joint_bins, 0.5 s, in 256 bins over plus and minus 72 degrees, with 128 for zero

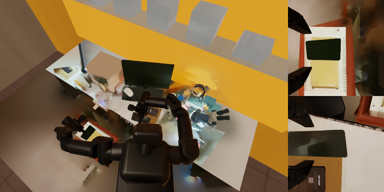R joints -89 -3 105 -76 -100 71 -9, 394 46 6, 0 0 -100, 95 -30 0, 96. L joints -44 79 -83 -67 45 31 -38, 285 629 -127, 0 0 -100, -49 -87 0, 95. Camera -182 -6 1334, 53 3 -85, 4 -100 -1

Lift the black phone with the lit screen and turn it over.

128 128 128 128 127 128 127 135 128 128 128 128 128 128 128 227
